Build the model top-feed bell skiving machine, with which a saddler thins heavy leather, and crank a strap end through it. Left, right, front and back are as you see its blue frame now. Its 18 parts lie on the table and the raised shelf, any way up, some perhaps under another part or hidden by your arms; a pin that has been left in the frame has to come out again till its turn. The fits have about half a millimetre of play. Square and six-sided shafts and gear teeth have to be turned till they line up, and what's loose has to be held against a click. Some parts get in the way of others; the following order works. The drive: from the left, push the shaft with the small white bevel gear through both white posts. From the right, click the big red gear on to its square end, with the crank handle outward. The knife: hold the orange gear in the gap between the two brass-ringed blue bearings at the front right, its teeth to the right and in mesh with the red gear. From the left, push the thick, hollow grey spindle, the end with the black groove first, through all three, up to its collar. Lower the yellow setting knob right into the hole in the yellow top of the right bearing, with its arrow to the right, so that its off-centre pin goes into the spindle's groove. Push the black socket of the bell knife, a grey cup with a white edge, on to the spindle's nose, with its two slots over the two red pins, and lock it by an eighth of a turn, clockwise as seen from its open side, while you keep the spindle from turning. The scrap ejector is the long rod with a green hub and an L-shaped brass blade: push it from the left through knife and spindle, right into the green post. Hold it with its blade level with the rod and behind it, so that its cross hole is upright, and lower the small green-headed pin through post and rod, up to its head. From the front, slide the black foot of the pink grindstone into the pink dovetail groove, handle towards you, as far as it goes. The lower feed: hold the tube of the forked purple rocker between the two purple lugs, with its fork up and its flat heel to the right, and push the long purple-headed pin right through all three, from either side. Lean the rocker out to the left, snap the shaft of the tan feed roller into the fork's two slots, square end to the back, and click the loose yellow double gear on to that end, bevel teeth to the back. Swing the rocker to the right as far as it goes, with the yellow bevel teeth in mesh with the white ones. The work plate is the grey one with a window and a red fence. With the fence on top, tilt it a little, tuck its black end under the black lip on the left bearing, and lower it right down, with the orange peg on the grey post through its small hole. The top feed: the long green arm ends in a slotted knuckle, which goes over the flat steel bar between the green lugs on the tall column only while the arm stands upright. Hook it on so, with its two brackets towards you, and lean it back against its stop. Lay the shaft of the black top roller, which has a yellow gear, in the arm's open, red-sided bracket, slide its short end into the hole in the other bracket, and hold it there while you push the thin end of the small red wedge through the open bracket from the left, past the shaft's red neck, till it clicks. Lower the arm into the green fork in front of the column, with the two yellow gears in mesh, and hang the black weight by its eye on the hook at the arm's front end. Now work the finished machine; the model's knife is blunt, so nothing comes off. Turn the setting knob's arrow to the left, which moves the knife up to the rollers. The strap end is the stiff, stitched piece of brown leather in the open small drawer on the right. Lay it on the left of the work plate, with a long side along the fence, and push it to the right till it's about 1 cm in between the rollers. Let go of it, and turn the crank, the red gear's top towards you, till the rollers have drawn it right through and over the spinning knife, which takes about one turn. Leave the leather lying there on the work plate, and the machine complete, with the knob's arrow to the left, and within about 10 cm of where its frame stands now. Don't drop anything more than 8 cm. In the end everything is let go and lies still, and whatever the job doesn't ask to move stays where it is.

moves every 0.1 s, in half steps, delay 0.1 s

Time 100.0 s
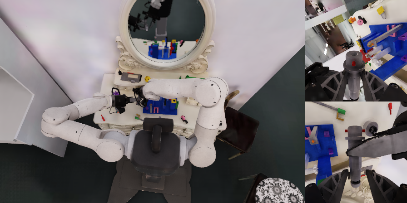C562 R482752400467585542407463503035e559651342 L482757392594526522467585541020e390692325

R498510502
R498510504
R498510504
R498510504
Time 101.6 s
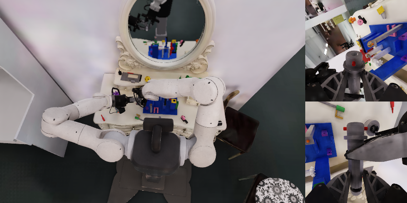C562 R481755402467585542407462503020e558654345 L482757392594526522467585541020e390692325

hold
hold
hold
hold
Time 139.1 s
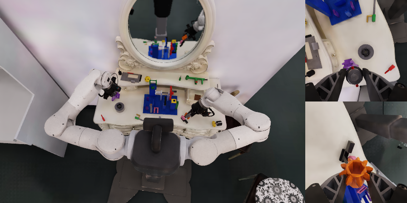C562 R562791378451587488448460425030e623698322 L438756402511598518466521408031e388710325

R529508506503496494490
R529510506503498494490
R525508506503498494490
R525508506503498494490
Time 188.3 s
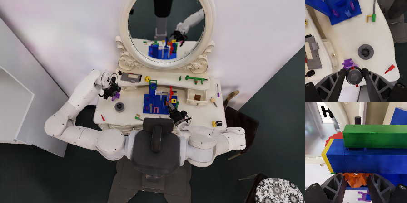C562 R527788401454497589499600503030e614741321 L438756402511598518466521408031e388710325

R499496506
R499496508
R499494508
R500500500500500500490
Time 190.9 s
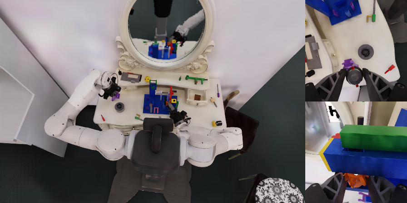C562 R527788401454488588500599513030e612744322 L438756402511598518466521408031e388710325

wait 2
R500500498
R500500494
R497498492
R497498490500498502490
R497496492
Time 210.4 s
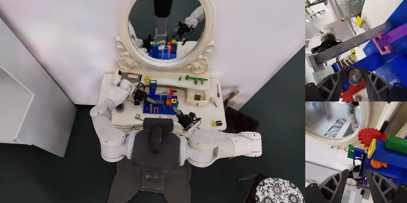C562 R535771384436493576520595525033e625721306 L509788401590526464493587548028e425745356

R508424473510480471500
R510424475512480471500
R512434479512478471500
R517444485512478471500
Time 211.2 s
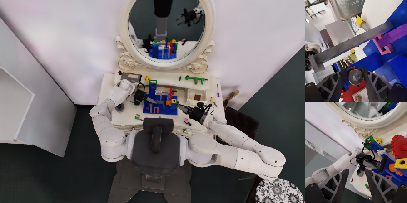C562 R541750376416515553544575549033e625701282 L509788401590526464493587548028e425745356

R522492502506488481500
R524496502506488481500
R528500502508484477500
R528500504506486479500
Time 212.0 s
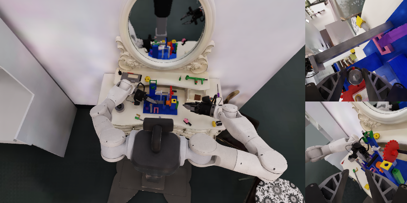C562 R552748376414534538551555566033e625700280 L509788401590526464493587548028e425745356

R526504504506486479500
R524502504506486481500
R524502504506486481500
R528504504508486479500
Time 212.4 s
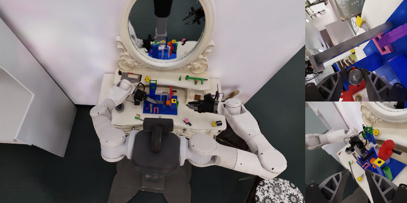C562 R557749376416545531551544574033e625701282 L509788401590526464493587548028e425745356

R527502506506486481500
R524502504506486481500
R526502504508486479500
R524502504506488481500
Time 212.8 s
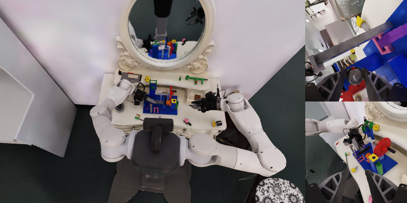C562 R563749376420555525548532582033e626702284 L509788401590526464493587548028e425745356

R525500506506486481500
R526502504506484479500
R525500506506486481500
R525502506506486481500
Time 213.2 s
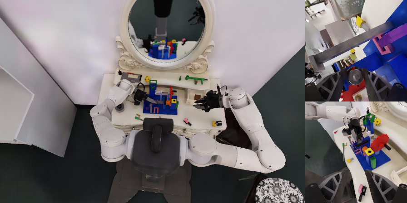C562 R568749377427565520542521588033e626703287 L509788401590526464493587548028e425745356

R527502506508486479500
R523502506507488483500
R521502508506486481500
R525504510508482477500
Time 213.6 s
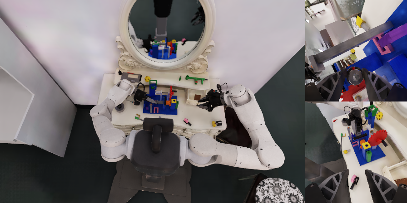C562 R573750377434573517537512592033e627703290 L509788401590526464493587548028e425745356

R517500509507486483500
R517502511508486481500
R521508514510482475500
R511504511507488483500
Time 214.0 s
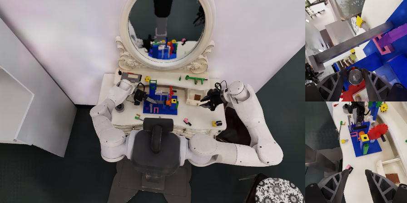C562 R579751379446583514525500597033e627705294 L509788401590526464493587548028e425745356

R509504513507486483500
R515508517508480477500
R507504515507486485500
R505506516507490485500
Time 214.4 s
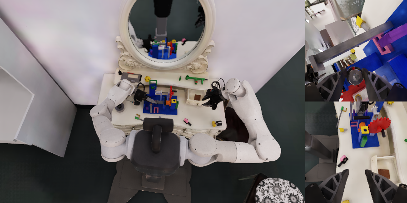C562 R582752382455588513515493599033e627706299 L509788401590526464493587548028e425745356

R509510517506486479500
R503508516507484483500
R503506516507486485500
R505508516505488486500
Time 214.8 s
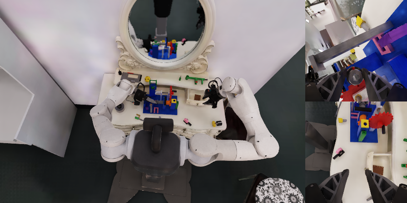C562 R585753385466593514504487599033e627708303 L509788401590526464493587548028e425745356

R501508516505488486500
R501506514505490488500
R499506512505490490500
R499508510503490490500
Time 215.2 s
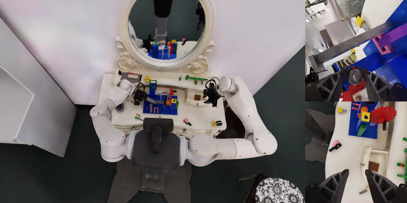C562 R586754388474595516495483598033e627708306 L509788401590526464493587548028e425745356

R499508510503492490500
R499508510503492492500
R499508508501492492500
R499508506501494492500
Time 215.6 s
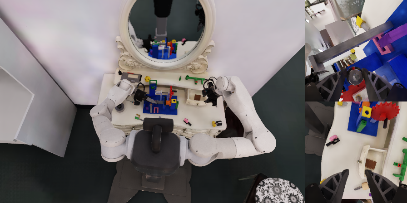C562 R587755390480597517489481598033e627709308 L509788401590526464493587548028e425745356

R497506506502496496500
R499506506502494496500
R499506508501494492500e499490508
R499506508501494492500e499488508
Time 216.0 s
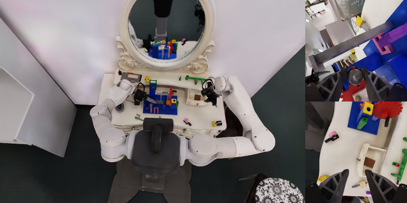C562 R587756391484597517485480597033e626709309 L509788401590526464493587548028e425745356

R501504510503494492500
R501506510503492492500
R499508508503492492500
R499508508503492492500
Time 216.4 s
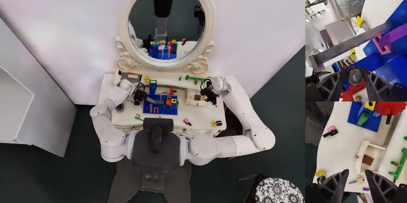C562 R588756393490598519479479596033e626708311 L509788401590526464493587548028e425745356

R497506506502496496500
R494504502
R496504500
R496504500
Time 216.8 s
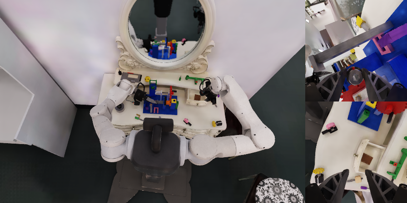C562 R588756393491598520477479595033e626708311 L509788401590526464493587548028e425745356

R496504500
R496504500
R496504500
R498502500
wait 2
L500498502506500500490
L500496504512500499490
L500496502508500499490
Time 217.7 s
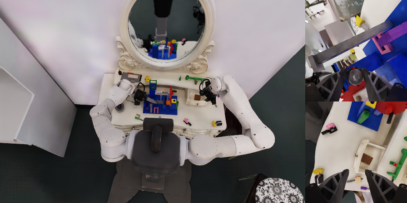C562 R588756394491598520477479595033e626708312 L509788401589528465493585552028e425745355

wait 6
L500500502
L504500502
L504500500
L506500500
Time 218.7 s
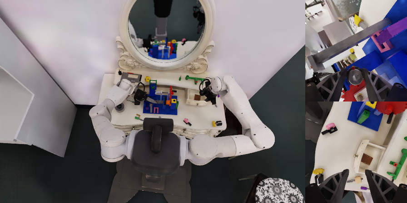C562 R588757394491598520477479595033e626708312 L510788401590528465494585552028e424745355

L506500500
L506500500
L506500500
L508500499
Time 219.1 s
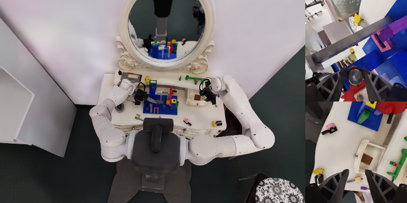C562 R588757394491598520477479595033e626708312 L510788401590528465493585552028e425745355

L508500499
L506500500
L508498497502500504490
L510498497504500506490
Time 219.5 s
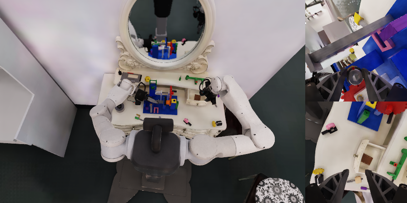C562 R588757394491598520477479595033e626708312 L511788401589529466492585553028e425745355

L500500500500500500490
L500500500500500500490
hold
hold
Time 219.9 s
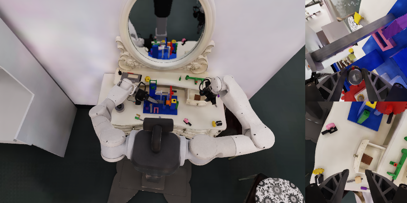C562 R588757394491598520477479595033e626708312 L512788401589530466492584553028e424745355

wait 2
L496502500
L492502501
L492502501
L496502500
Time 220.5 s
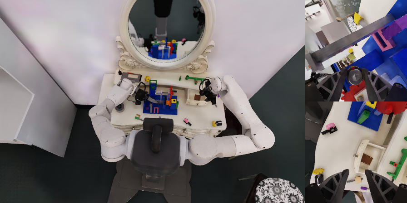C562 R588757394491598520477479595033e626708312 L511788401589530466492584553028e424745355

hold
hold
L498502500496500498490
L498502500492498497490
L500502500490498497490
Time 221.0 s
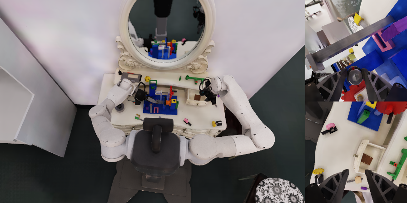C562 R588757394491598520477479595033e626708312 L511788401589529466492585551028e424745355

L500504498488498497490
L500504498492500499490
hold
hold
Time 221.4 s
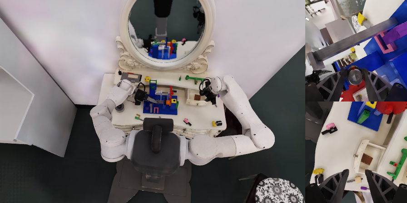C562 R588757394491598520477479595033e626708312 L511788401590526465493588547028e425745355

hold
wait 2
L502500498504500500490
L504500498506498498490
L502502498
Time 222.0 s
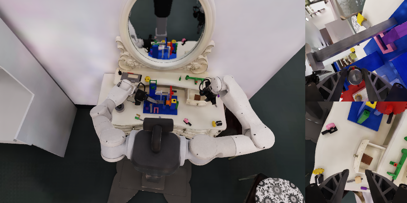C562 R588757394491598520477479595033e626708312 L511788401590526465493587548028e425745355

L502502498
hold
hold
L502500498
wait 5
L504500498
L506500498
L508500497
L508498497
L500500500
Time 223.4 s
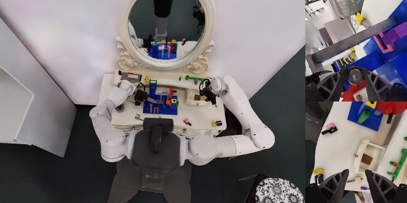C562 R588757394491598520477479595033e626708312 L511788401591526466493587549028e424746355

hold
hold
hold
hold
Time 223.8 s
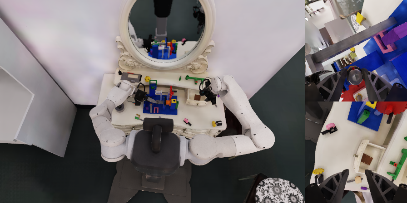C562 R588757394491598520477479595033e626708312 L511788401591526466493587549028e424746354

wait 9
L502500500508500499490
L502500500518500499490
L502500500522500498490
L500500500520500498490
L498498500520500498490
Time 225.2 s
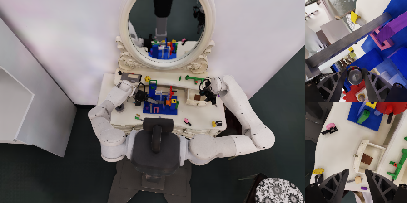C562 R588757394491598520477479595033e626708312 L511788401591529470495580560028e422746353

L498498502520500498490
L498498500512498499490
hold
hold
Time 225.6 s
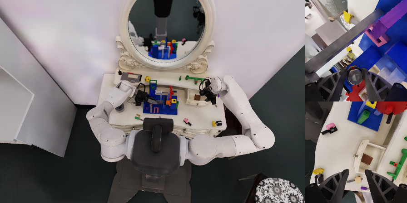C562 R588757394491598520477479595033e626708312 L511788401591531473494574567028e420746352

hold
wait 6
L498500502498502502490
L496500502
hold
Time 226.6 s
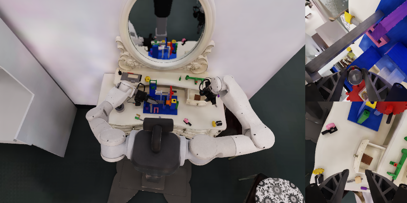C562 R588757394491598520477479595033e626708312 L511788401591532472494575566028e420746352

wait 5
L502500500
L504500500
L506500500
L506500500
L506500500
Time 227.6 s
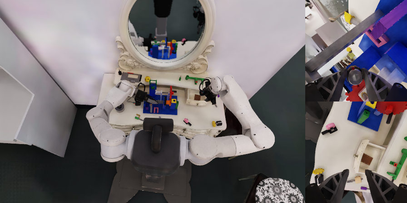C562 R588757394491598520477479595033e626708312 L511788401591532472494575566028e421746352

L508500499
L508500499
L506500500
L508500499
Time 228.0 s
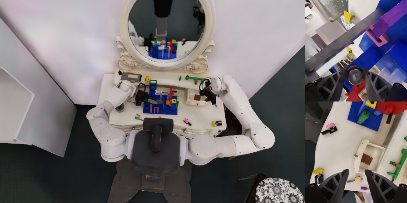C562 R588757394491598520477479595033e626708312 L512788401591532472494575566028e421746352

L510500499500502498490
L510500499
L500500500500500500490
L500500500500500500490
hold
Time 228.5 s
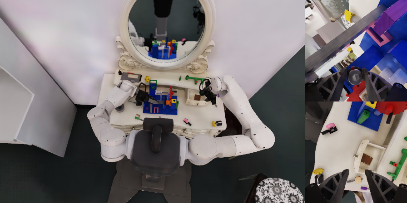C562 R588757394491598520477479595033e626708312 L513788401591531471495575566028e422746353

L506500500
hold
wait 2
L500500500500500500514
L500500500500500500507
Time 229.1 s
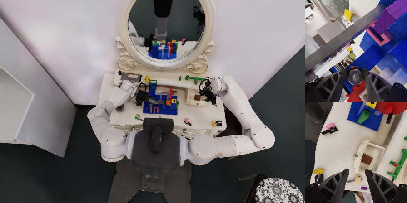C562 R588757394491598520477479595033e626708312 L513788401591531471496575566028e422746353

L500500500500500500506
hold
hold
hold
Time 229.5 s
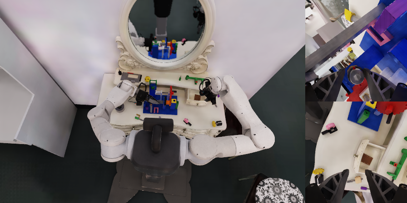C562 R588757394491598520477479595033e626708312 L513788401591531471496575566035e422746353

hold
L488496503
L480494506
L480496506
L484498503
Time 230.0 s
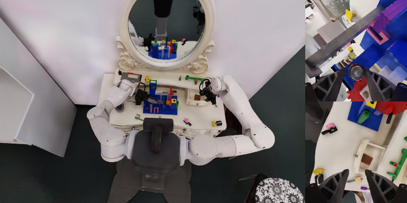C562 R588757394491598520477479595033e626708312 L511787402591531471496575566035e421745353

L486498503
L486498505
L486498503
L486498503
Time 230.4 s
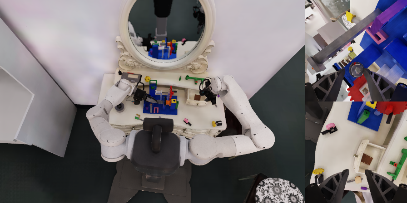C562 R588757394491598520477479595033e626708312 L509786402591530471496575566035e421744353

L488500503
L488500503
L490500503
L494500502
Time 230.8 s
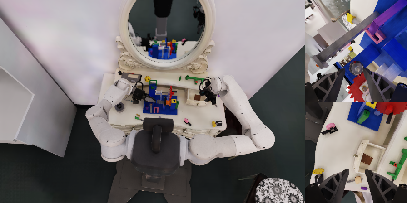C562 R588757394491598520477479595033e626708312 L507786403591531471496575566035e420744353

hold
hold
hold
L498484496497486508465
L496466494493472515465
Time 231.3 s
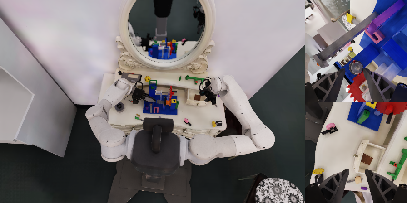C562 R588757394491598520477479595033e626708312 L506785404591533475490575565021e418744351

L499478486493478511479
L507500483496490504500
L503516490496492504500
L500512496496492502500e485490493
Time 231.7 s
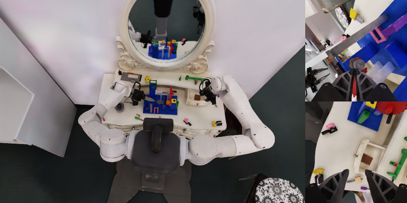C562 R588757394491598520477479595033e626708312 L506784403591538486477576561000e411744345

L501510494496494502500e486486497
L500510496498496504500
L502508496498496504500
L500510496498494504500
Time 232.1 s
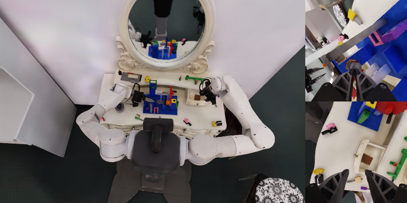C562 R588757394491598520477479595033e626708312 L506786402591540489473577558000e409743343

L500506496
hold
Le496490504
Le496490504
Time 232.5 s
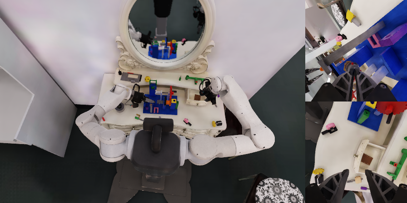C562 R588757394491598520477479595033e626708312 L506787402591541490472577557000e408743342

hold
L506498500
L510498499
L510498499
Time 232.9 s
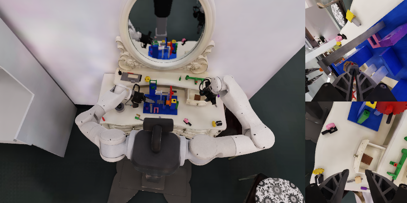C562 R588757394491598520477479595033e626708312 L506787402591541490471577557000e408742343

L510498497
L510498499
L510498497e499492506
L510498497e499492506
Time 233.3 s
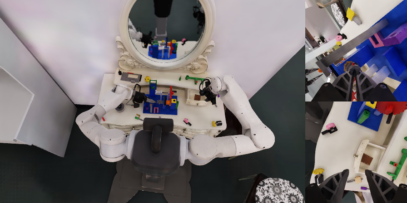C562 R588757394491598520477479595033e626708312 L508787402591541490472577557000e409742344

L508500499
L508500499
L510500499
L512500499
